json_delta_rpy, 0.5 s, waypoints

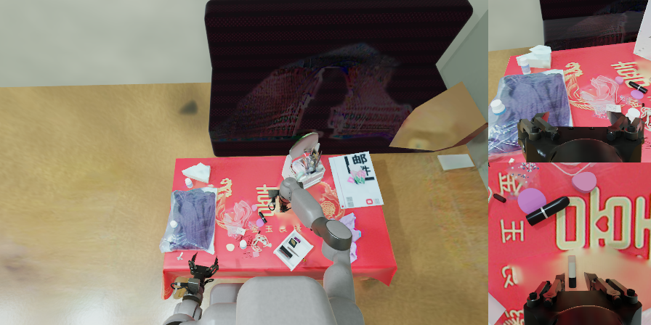R 574 -159 29, 1 4 -100, 100 2 1, 29. L 306 212 199, 82 -12 -56, -16 -99 -2, 88. Camera 62 21 1518, 48 1 -88, -1 -100 -2

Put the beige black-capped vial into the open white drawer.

{"right": {"position": {"x": -2.4, "y": -0.1, "z": -16.6}, "rotation": {"roll": 0.1, "pitch": 0.4, "yaw": -0.4}, "grip": 0.30}}
